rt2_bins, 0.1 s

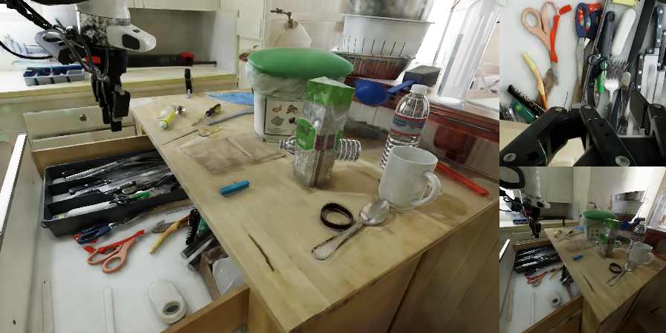R 412 -14 89, -5 13 -99, 3 99 13, 40. Camera 193 -634 308, 65 60 -47, 69 -72 4

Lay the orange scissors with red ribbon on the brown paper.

0 126 124 118 127 127 131 139
